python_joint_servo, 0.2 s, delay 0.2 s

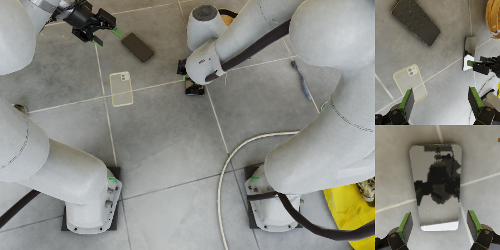R joints 9 18 21 -140 -16 156 46, 407 -50 34, 0 0 -100, -4 -100 0, 88. L joints -20 1 29 -137 -43 123 38, 471 249 184, 0 -57 -82, 0 -82 57, 88. Camera -118 23 920, 35 -4 -94, -1 -100 4
right.servo_j([0.163, 0.318, 0.358, -2.451, -0.275, 2.731, 0.807])
right.gripper.move(0.088)
left.servo_j([-0.357, 0.020, 0.501, -2.391, -0.757, 2.141, 0.664])
left.gripper.move(0.088)

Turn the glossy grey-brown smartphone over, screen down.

right.servo_j([0.168, 0.332, 0.354, -2.443, -0.284, 2.736, 0.818])
